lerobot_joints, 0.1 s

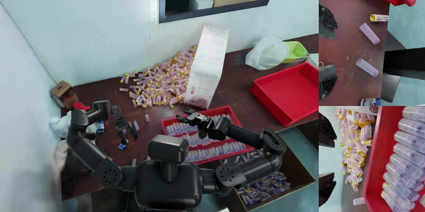R joints -87 -68 96 -127 89 -21 22, 497 -90 173, 64 54 -54, -64 77 1, 46. L joints -106 54 -138 -82 36 -53 -75, 309 241 86, -54 -39 -75, -52 85 -8, 48. Camera -184 32 1234, 57 2 -82, 4 -100 0
{"right_j1.pos": -86.9, "right_j2.pos": -68.2, "right_j3.pos": 95.8, "right_j4.pos": -127.1, "right_j5.pos": 88.7, "right_j6.pos": -20.8, "right_j7.pos": 21.8, "right_grip.pos": 56, "left_j1.pos": -106.4, "left_j2.pos": 53.6, "left_j3.pos": -138.3, "left_j4.pos": -81.7, "left_j5.pos": 36.1, "left_j6.pos": -52.6, "left_j7.pos": -75.2, "left_grip.pos": 58}

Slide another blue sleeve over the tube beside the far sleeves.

{"right_j1.pos": -86.9, "right_j2.pos": -68.2, "right_j3.pos": 95.8, "right_j4.pos": -127.1, "right_j5.pos": 88.7, "right_j6.pos": -20.8, "right_j7.pos": 21.8, "right_grip.pos": 56, "left_j1.pos": -106.0, "left_j2.pos": 54.2, "left_j3.pos": -134.3, "left_j4.pos": -89.5, "left_j5.pos": 28.1, "left_j6.pos": -50.5, "left_j7.pos": -75.9, "left_grip.pos": 59}
